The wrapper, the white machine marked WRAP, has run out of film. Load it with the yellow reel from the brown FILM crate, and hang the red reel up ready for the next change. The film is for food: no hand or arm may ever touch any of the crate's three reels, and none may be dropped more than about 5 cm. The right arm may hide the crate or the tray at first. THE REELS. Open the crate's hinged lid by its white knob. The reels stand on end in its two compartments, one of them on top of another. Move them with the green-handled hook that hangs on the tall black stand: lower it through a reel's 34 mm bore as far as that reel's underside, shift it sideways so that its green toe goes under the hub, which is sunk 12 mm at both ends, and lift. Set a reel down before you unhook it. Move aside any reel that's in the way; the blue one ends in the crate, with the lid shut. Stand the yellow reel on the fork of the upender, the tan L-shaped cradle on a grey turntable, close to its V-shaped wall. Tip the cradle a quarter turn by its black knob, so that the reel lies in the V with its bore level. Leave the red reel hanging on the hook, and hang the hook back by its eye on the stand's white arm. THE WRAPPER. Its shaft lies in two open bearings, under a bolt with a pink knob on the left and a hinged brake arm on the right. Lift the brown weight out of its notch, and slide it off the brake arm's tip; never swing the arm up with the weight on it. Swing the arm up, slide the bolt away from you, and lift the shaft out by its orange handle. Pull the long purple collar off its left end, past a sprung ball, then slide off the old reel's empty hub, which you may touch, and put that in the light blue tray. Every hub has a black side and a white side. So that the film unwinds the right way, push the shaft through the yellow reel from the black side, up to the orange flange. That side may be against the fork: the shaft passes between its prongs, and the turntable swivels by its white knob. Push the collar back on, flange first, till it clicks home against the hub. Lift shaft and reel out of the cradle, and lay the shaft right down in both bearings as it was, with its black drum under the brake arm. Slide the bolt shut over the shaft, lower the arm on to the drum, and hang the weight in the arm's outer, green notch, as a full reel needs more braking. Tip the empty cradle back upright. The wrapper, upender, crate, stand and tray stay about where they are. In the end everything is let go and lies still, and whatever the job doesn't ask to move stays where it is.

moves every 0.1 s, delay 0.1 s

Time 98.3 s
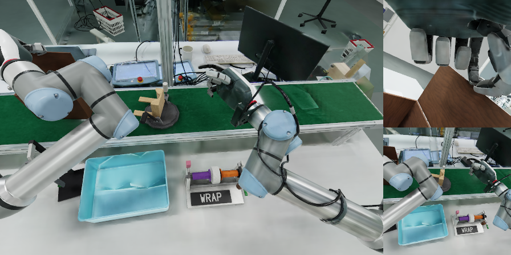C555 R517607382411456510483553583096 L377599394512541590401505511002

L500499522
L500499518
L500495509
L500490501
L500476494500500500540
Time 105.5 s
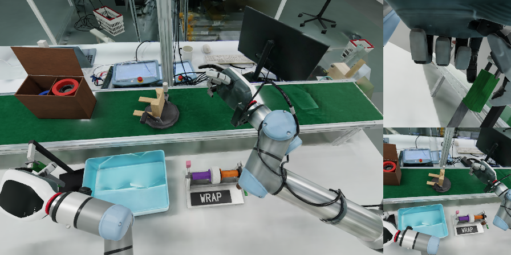C555 R517607382411456510483553583096 L385648309470550581406500466040

L499501501500500500460
L500500500500500500478
L500500500500500500482
L500500500500500500482
L500500500500500500482
L500498500
L500496500
L500494500
L500493500
L501494498
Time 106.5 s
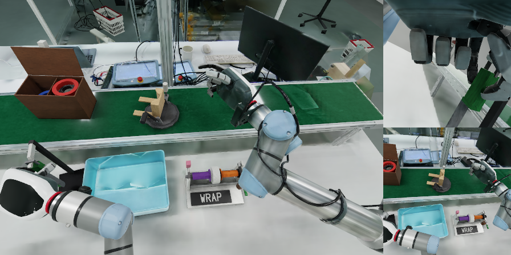C555 R517607382411456510483553583096 L385648310470550581406500466021

L501495496
L503497490
L505498485
L506499481
L507499478
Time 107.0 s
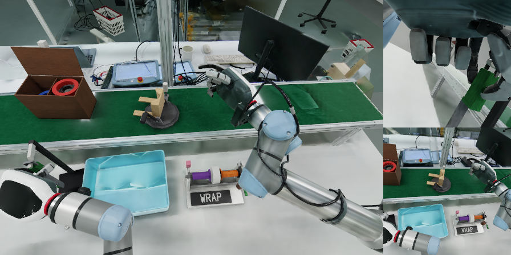C555 R517607382411456510483553583096 L386647308470550581406500466021

L506499481
L506499480
L506498479
L506498480
L491488484
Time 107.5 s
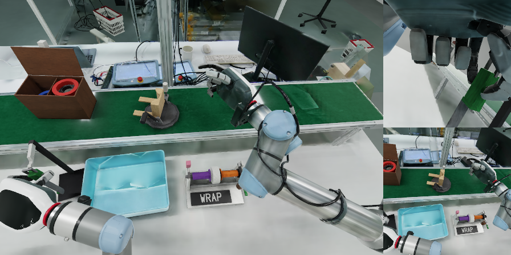C555 R517607382411456510483553583096 L388647302470550581406500466021

L475478489
L460469493
L451463496
L446459497
L443457498
